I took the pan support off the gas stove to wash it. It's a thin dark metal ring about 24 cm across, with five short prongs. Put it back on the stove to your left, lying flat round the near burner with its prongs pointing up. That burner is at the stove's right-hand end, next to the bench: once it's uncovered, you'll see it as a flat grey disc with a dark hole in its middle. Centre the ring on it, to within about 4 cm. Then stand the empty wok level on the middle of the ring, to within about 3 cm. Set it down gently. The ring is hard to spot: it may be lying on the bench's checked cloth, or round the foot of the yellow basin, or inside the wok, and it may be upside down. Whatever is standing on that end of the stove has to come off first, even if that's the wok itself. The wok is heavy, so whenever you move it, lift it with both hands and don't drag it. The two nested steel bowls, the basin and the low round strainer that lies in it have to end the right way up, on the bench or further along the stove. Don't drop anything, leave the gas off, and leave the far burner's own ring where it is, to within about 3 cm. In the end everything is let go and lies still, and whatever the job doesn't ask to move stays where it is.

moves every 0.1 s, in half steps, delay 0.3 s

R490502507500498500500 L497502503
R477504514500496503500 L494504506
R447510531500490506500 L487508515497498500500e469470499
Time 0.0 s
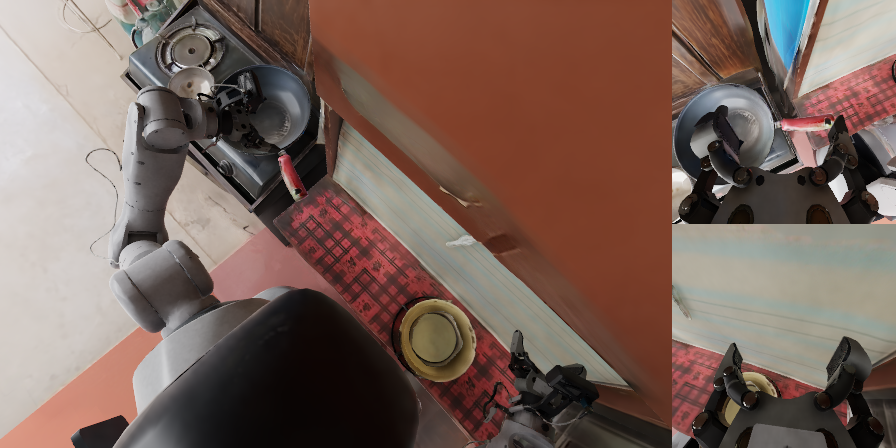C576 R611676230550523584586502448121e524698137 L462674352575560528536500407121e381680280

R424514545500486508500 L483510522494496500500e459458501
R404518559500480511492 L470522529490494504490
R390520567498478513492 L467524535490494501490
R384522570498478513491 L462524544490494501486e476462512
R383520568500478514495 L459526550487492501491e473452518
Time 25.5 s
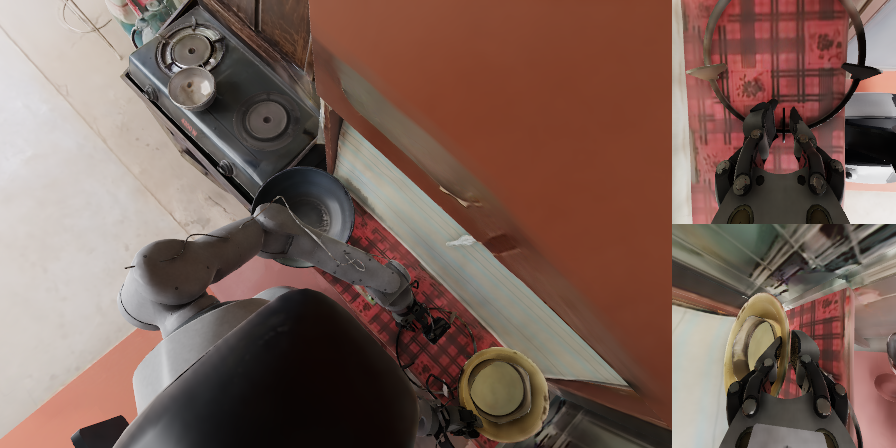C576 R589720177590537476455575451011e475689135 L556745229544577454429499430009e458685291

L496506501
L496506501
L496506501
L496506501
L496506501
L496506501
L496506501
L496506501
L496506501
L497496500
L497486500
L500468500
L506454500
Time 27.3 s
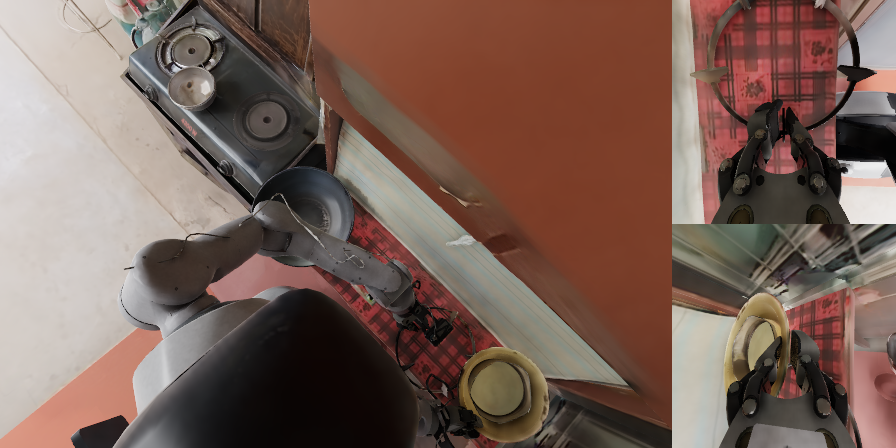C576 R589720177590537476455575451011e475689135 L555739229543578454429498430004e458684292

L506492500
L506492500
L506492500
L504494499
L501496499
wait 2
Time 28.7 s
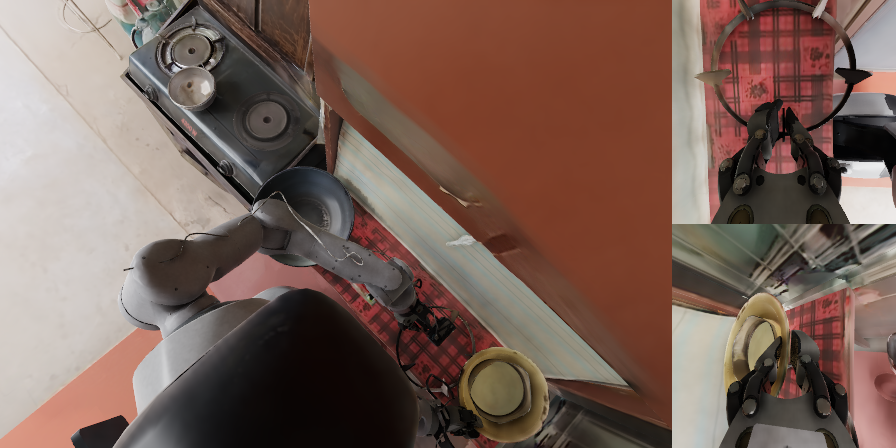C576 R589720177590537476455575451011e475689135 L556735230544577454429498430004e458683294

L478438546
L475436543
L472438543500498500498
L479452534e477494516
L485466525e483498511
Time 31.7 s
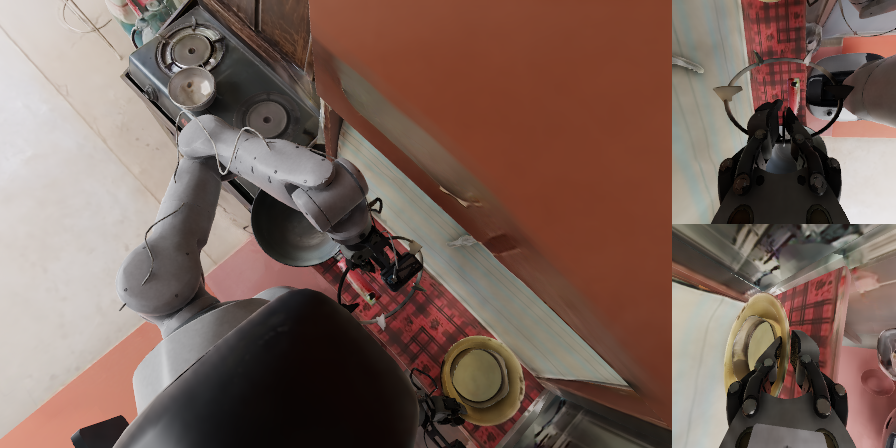C576 R583731181590540483458571443010e475687132 L515668267537586465428503431004e431645325

R499516499 L416488592489464503498e344428450
R500516500 L413490592490462504498
R501514499 L410492586491460505498
R501512499 L409492584491456505498
R500508500 L408492583493452507498
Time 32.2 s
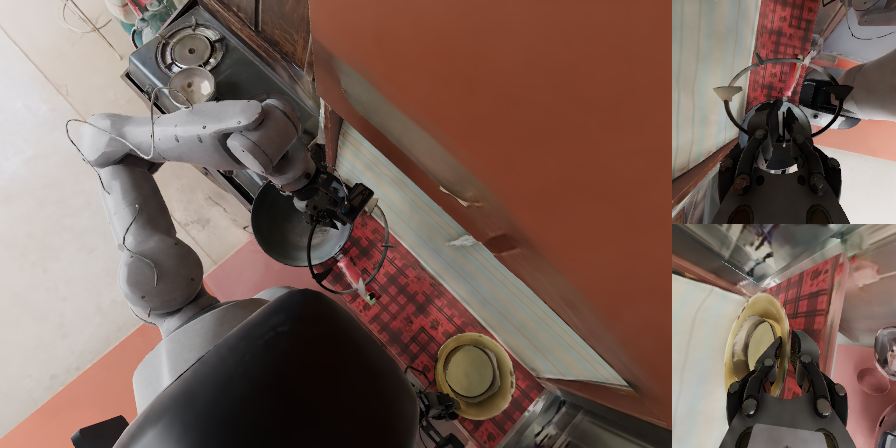C576 R582736182590541485459570441010e474687132 L497663286545582464445493417004e396635320

L402496583494448508498
L401496581497446508498e449420380
L399494580500444508498e464430385
L401498581500442508498
L405500586500442508498
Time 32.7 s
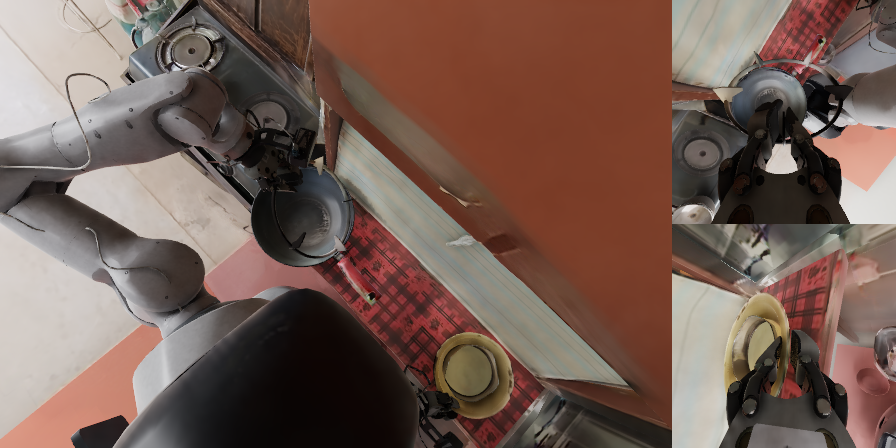C576 R582739182590541484459569441010e475688133 L475661306552582476481484403004e369614295

L415502593501444507498
L420506599501446504498
L428514605503450503498
L437520608506452503498
L452526612507456502498
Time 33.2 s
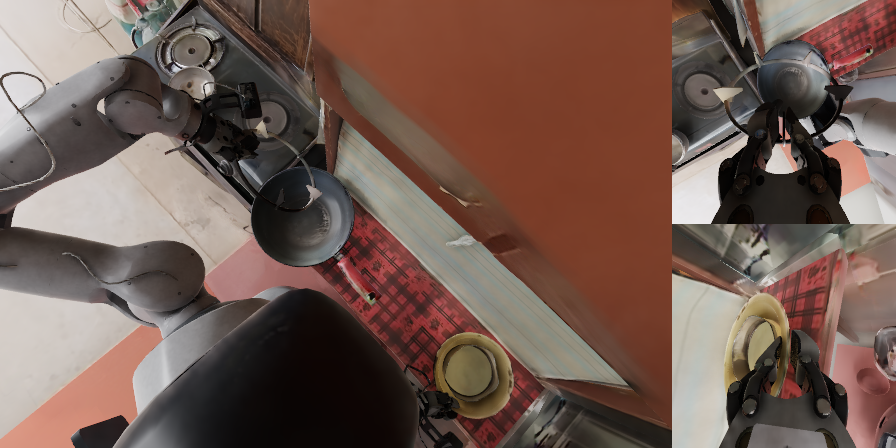C576 R582739182590541484458570441010e475688133 L451660329551586506535485408004e363602273

L464530612507460502498
L475534615508464500498e519502557
L483538616510466499498e521510566
L488540617510468502498
L492540616510470502498
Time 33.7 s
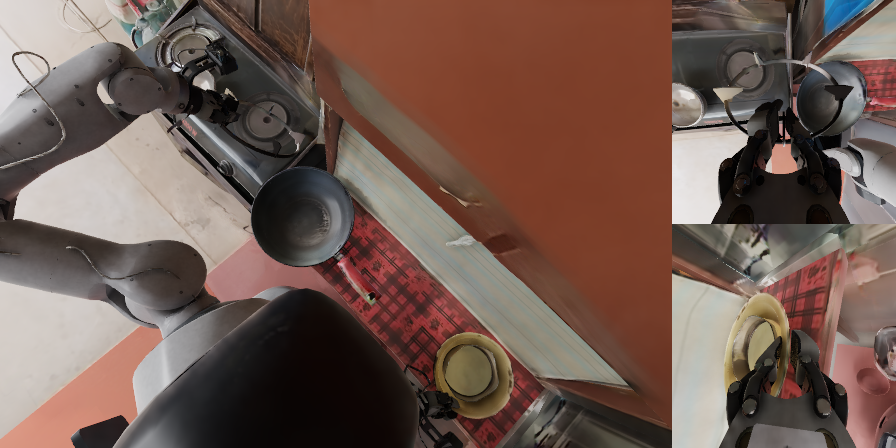C576 R582739182590541484458570441010e475688133 L440666359543585530569491428004e365601278

L494534606510472499498
L494530595509476497498
L494520566507484499498
L495512544504488499498
L495502524503494500498
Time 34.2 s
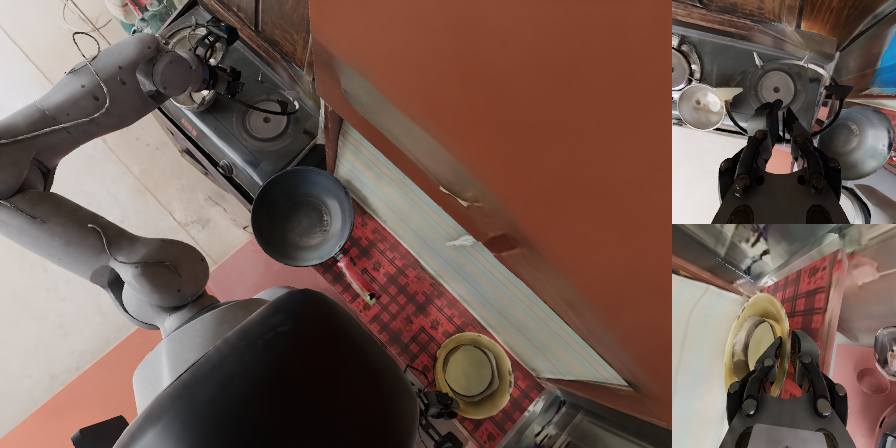C576 R582739182590541484458570441010e475688133 L438676387532582548586496449004e370608294

L497498511
L497496506
L496498504
L496498504
L496498504
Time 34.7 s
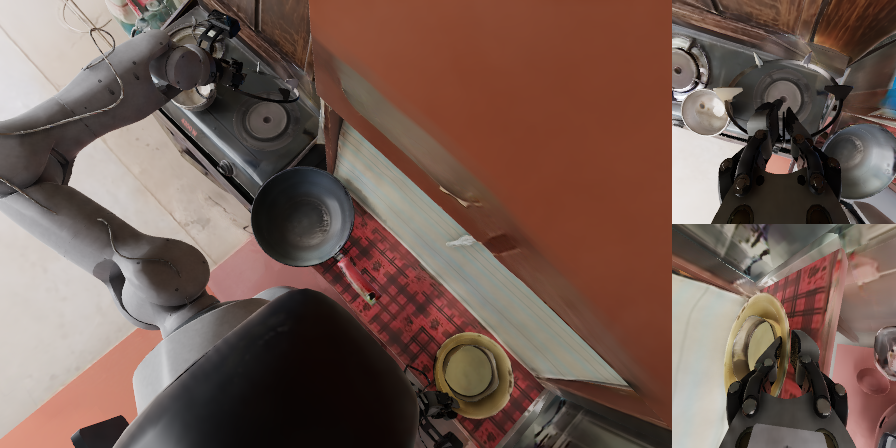C576 R582739182590541484458570441010e475688133 L438678395529580552589497454004e373612299

L496498504
L496498504
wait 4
L503512503
L504522504
L506552506
L507574510501500499498
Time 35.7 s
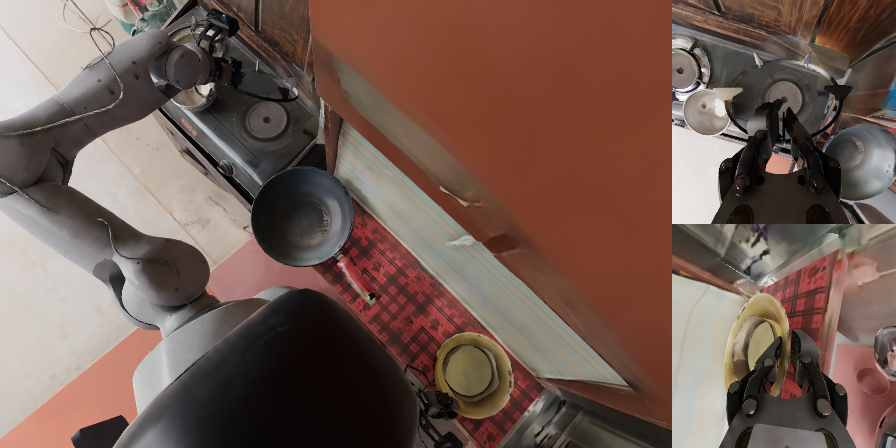C576 R582739182590541484458570441010e475688133 L437678395529580552589497455004e373612299

R500502500 L506576506
R500504500 L503568500
R500506500 L497558494
R500506500 L497556489501500499498
R500500500 L500500500500500500497
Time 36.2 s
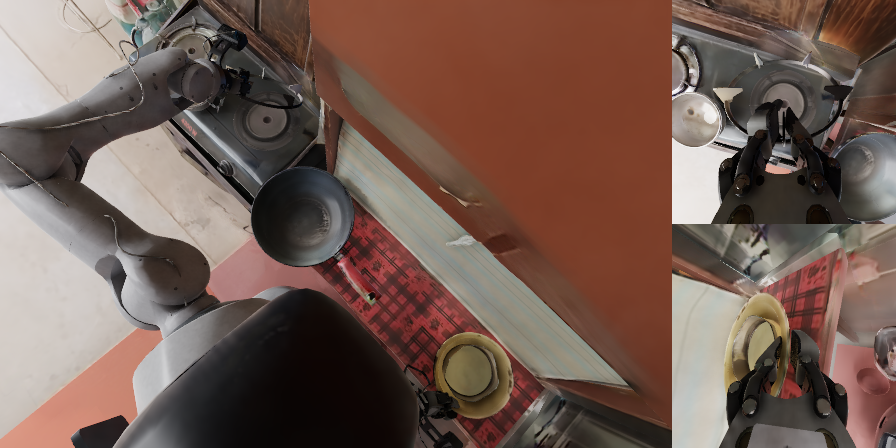C576 R582739182590541484458570441010e475688133 L439691398529579554589497455004e374616303

L500500500500500500497
L511502500
L507504496
L504504496
L503504494
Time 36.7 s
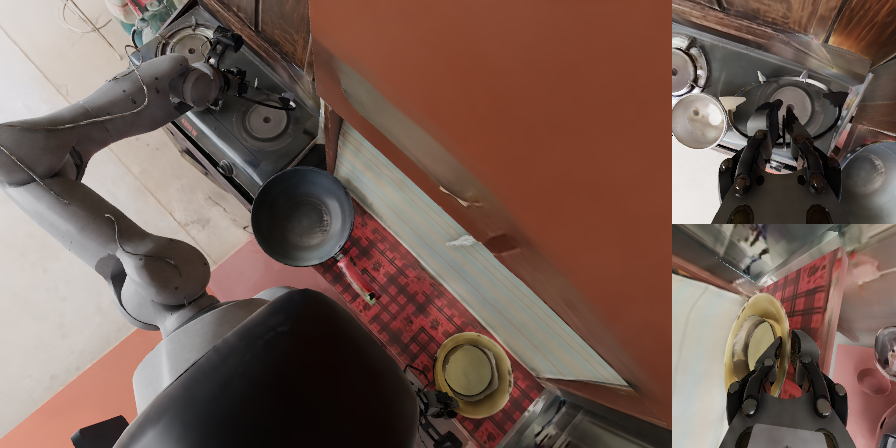C576 R582739182590540484459570442010e475688133 L436693401528576558590499457004e375616303

L503504494
R500504500 L499508487500498497498
R500506500 L492514480500496494498
R500508500 L485526464503498494498
R500510500 L480534453507500496498
R499508499 L476546446509502497498
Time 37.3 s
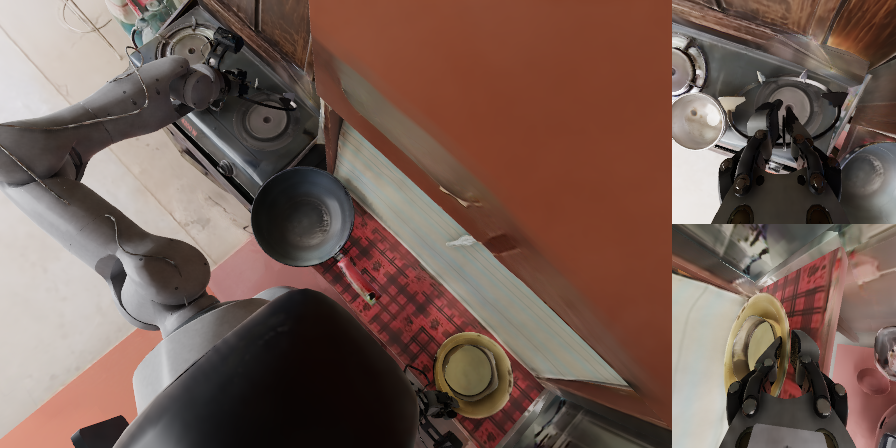C576 R582739182590541484458570441010e475688133 L437693400529576559591499458004e374616303

R499508499 L476554446507500496498
R499508499499500501524 L477562447507500496498
R499508499499500501524 L478566451507500496498
R499508499499500501519 L481572454503500497498
R499504499 L488572459500500500498
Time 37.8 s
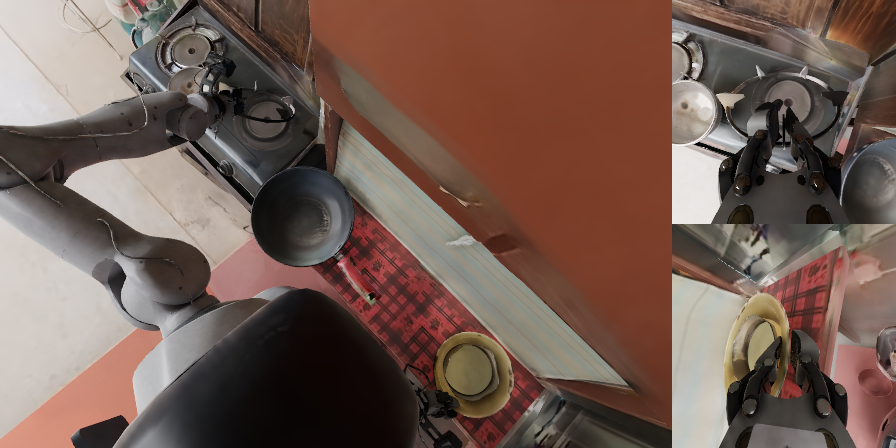C576 R582740182590540484459570442012e475688133 L433700391533566567591497458004e372611298

L495572466
L499572470
R496492496 L502570476
R493482490 L502566482
R490472484 L503558486
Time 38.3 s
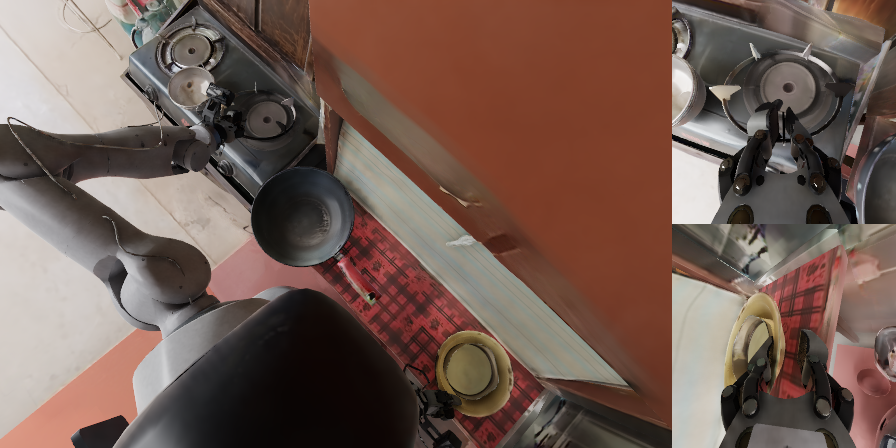C576 R582741182590540484459570441033e475688133 L430715383534562570591497458004e373614300

R486466480 L502552490
R486462480 L500540492
R488462479 L499532490
R489468480 L497524491
R490474484 L499522493
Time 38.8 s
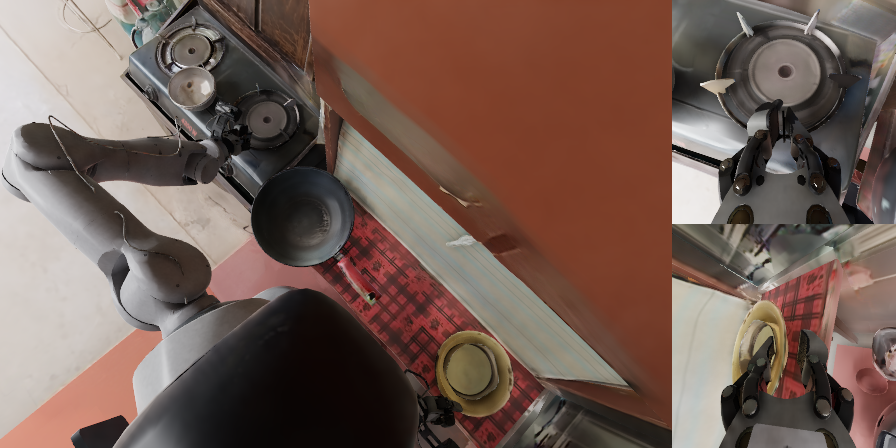C576 R580734179590540484458570442033e473685131 L430728380534563570591497458004e376621305

R493488493 L499514493497500500526
R497496497 L497514491497500500526
L496510493499500501519
L497508494
L497508494
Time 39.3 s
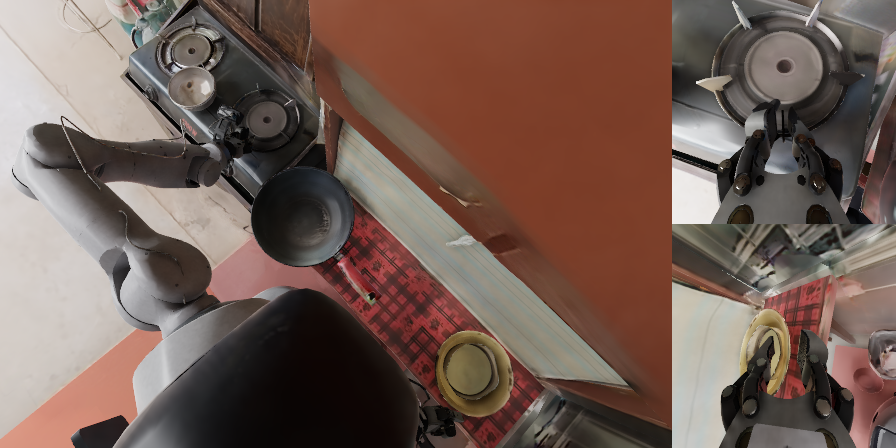C576 R578729176590540484458570442033e470680127 L431731380535562570591497458017e377624307

L499506493
L497506494
L500504497
L499502499
hold
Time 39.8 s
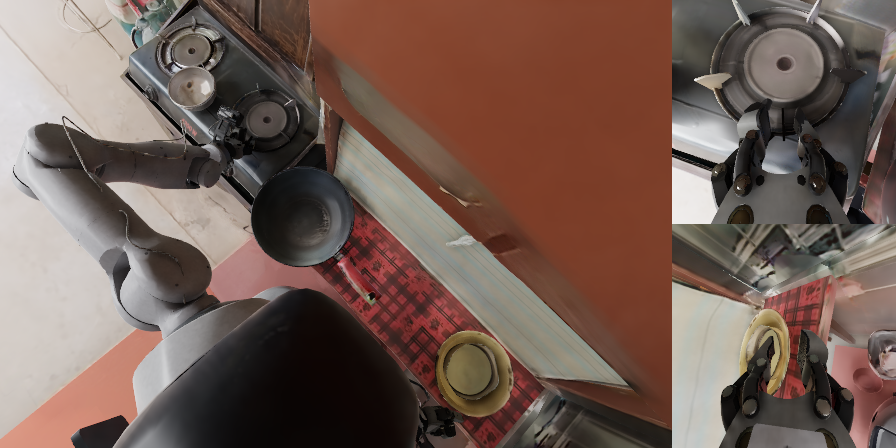C576 R578728175590540484459570441033e470680127 L430732380534563570591497458028e377624307

hold
R497494511502494496500 L500498500
R495486524502490493500 L499494499
R486474555500478483500 L499486499
R481460579501466475500 L499480499
R471458594499458470505 L499470499
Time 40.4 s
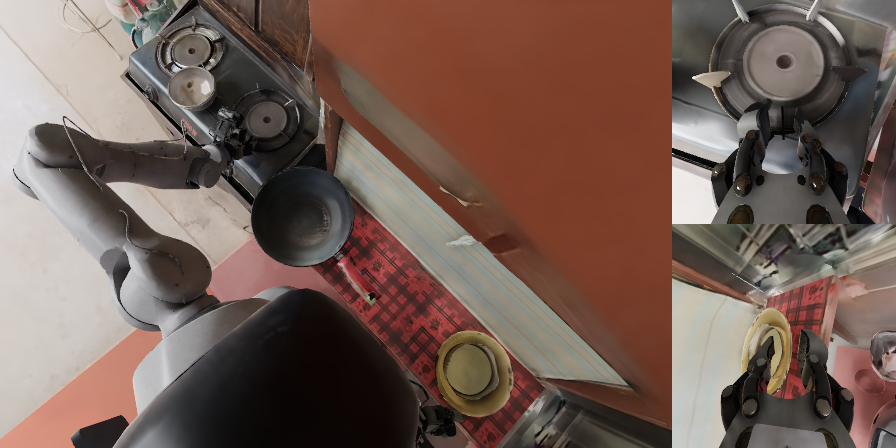C576 R578728176591539486461570441033e470679126 L430732379534563570591497458028e377624307

R471452600501454466505 L500464497
R471454603501452466505 L499456496
R474452600499452465500 L502452493
R475452598499452465500e558516486 L505454479500500497500
R475452598501452463500e560518493 L511460465500500494500
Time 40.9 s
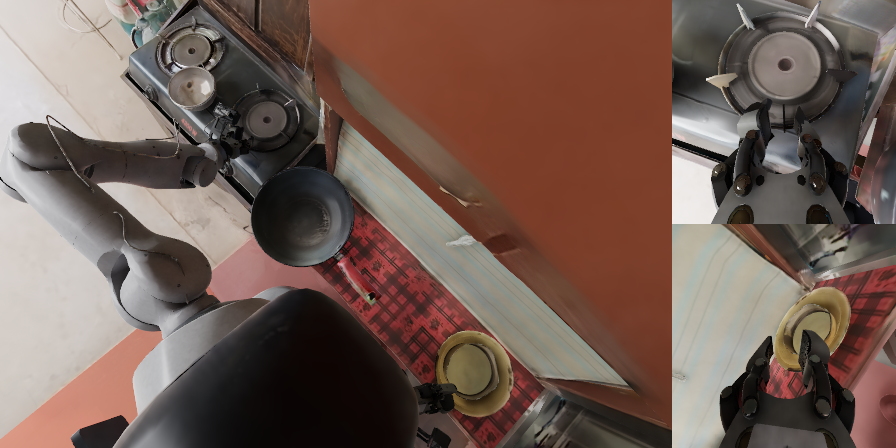C576 R573715198597513519502576435037e480678118 L429727378534564569591498458028e375619304

R475452596501454463500 L514476454499502493500
R474452594499452462500 L515490447499502493500
R473454593499452462507 L515500441497502494500
R473458590498452463507 L517502440496502493500
R467462587498452463507 L515502441496502493505
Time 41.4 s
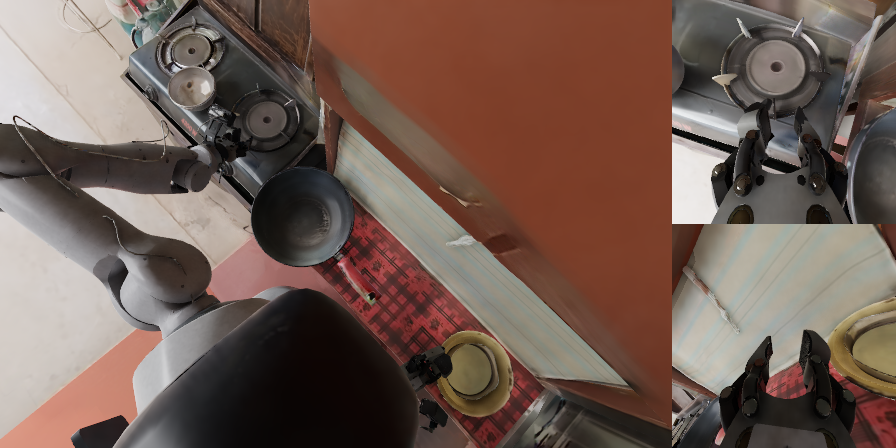C576 R566702224580483558553567447039e496682115 L431718370537562569590494457028e373612299

R464464584498452463500 L515502441496500493505
R460474580498452463505 L517502440494500494505
R457478574498452463500e571520537 L517502440494502494500e508486503
R453490567495452466507e564516538 L517500442494502494500e510486504
R448498561494452465505 L517500442493502496500
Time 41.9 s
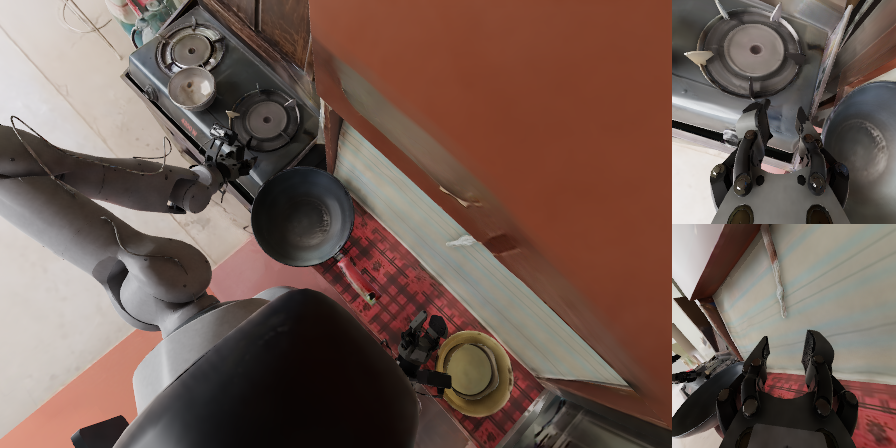C576 R556693246538464585588542479048e516686118 L436718355542562567589487456033e372609297

R438516545491452464509 L515498449493502496500
R431532533489452466506 L512500452493502496500
R423552515487452469510 L511500459496500496500
R419564505484454469507 L511500465496500496500
R422566500485458470510 L509500472
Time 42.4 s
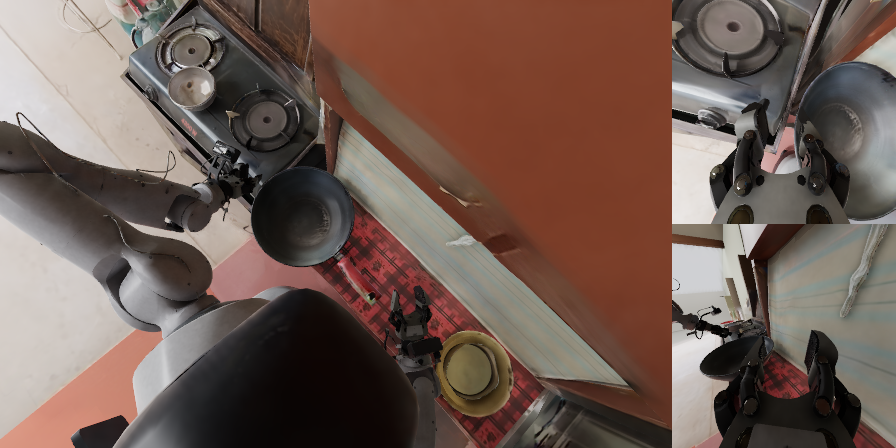C576 R539694261485466593597513521058e533690127 L440718341546563563587481456034e373607297

R426560498488460473507 L508500476497502497500
R449540502490472481506 L506500483
R472522505495484489500 L504500490
R487508504499492496500 L503500494
R496502504e513496507 L503500497
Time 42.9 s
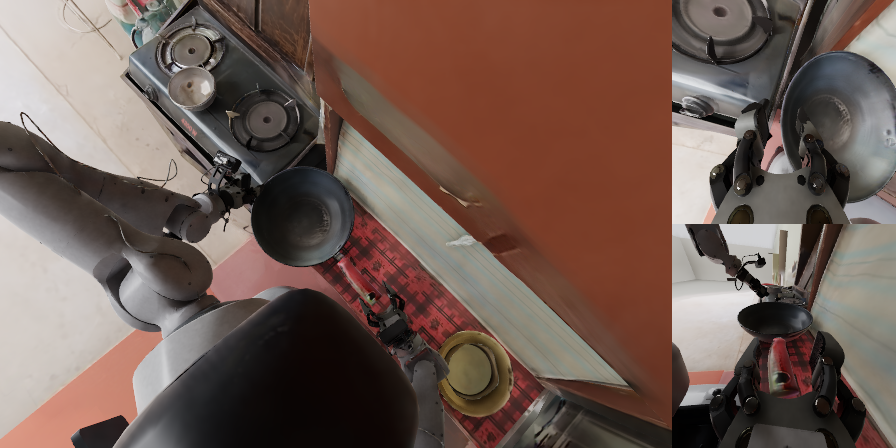C576 R519710261444488582583494556071e542690134 L442718333548564561587477456034e373607297

Re511496503
hold
hold
hold
hold
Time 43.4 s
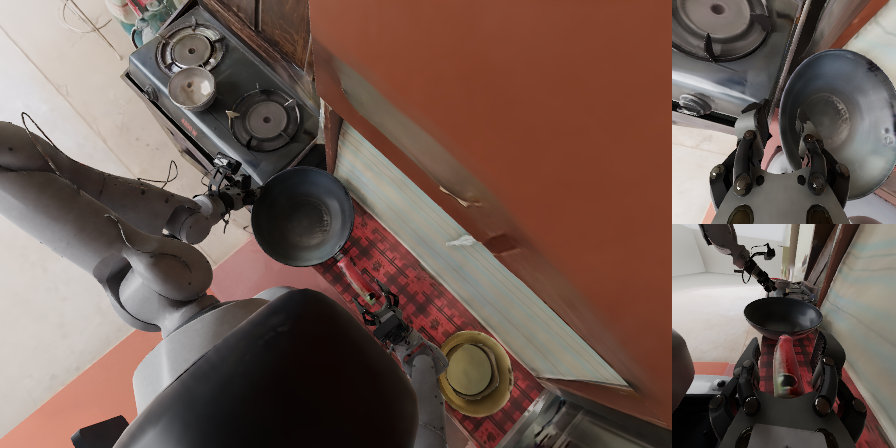C576 R516712262439491579579493561073e544690137 L442718332548564560587477456034e373607298

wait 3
R500508500497500497500 L500508492500494500500
R501516501496500496500 L500514483500490500500
R503536503489502491500 L501536472497486500500
R503554506483502488500 L498550472497480500500
R500554506483502488500e513494507 L498552474497484500500
R498550507485502487500e514496509 L498544480497490500500
R500538503489500491500 L495532489500492500500
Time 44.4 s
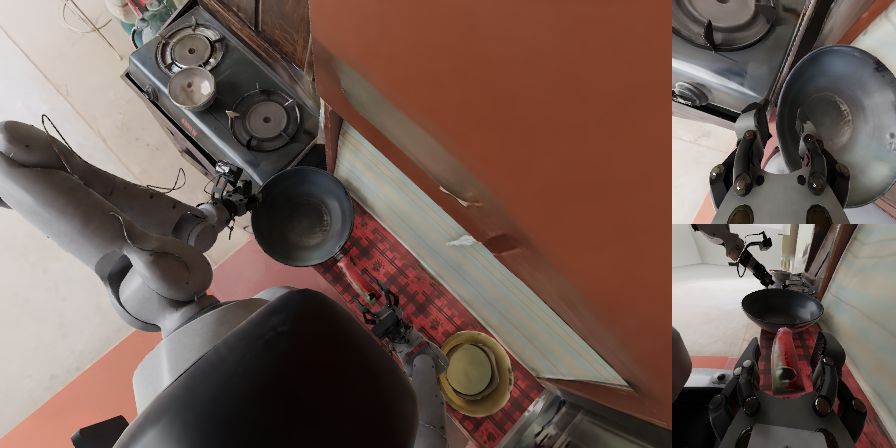C576 R517717262439499579579493561073e545690137 L442722329542563565590477463034e374613301

R501526501494500494500 L496524493
R499512501497500497460 L497516497499498501466
R497502503499500499460 L494508500499498501466
R497500503500500500460 L496502501500500500480
R497498503500500500460 L504498496499502499494
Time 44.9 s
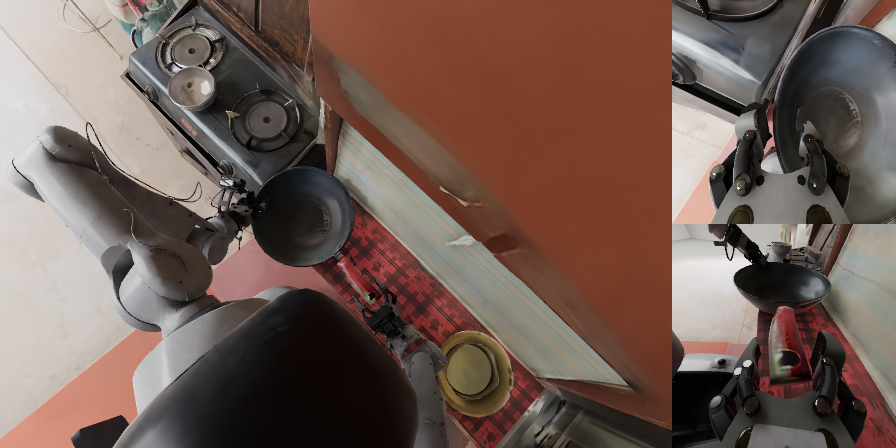C576 R517727263440511580579492560067e546689138 L442730326538564567593476471028e377625307

R497498503500500500460 L504500496499500499494
R497496503500500500460 L504500496499500499494
R497496503 L503500494
R497496503 L503500494
R497496503 L504500496
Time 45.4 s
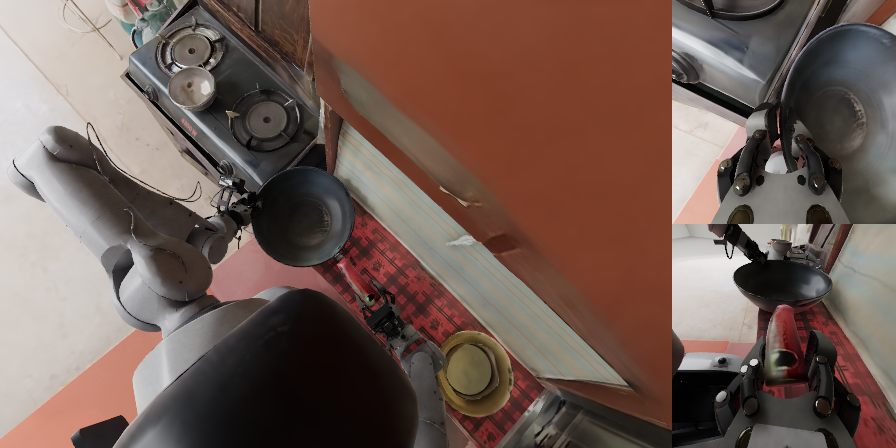C576 R517728263440512579579493561055e546689138 L441731327536564568593477471007e377625307

R497496503 L504500496
R497496503 L504500496
R497496503 L503500494
R497496503 L503500494
R497496503 L504500496
R499486501 L501488499
R499474501 L497474500
R484450518503500497490 L481450512502498496494
R471430533506498497490 L467434526504498496495
R448424558507496499460 L438438543504494499496
R436432578506494500460 L421444556504492499496
